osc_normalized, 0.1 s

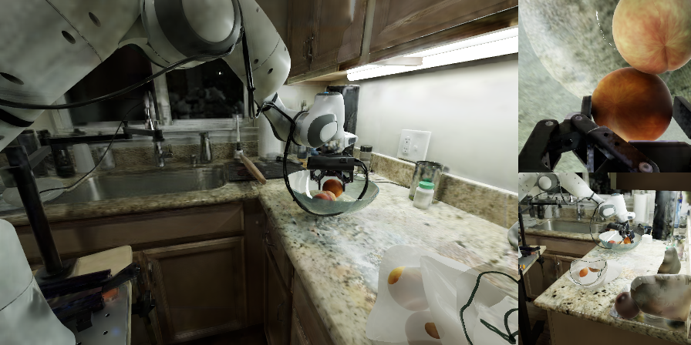R 794 140 49, 29 10 -95, -57 82 -9, 80. Camera 208 -344 350, 47 82 -31, 87 -50 -1

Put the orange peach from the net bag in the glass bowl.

[-0.028, -0.018, 0.072, 0.000, 0.000, 0.000, -0.84]
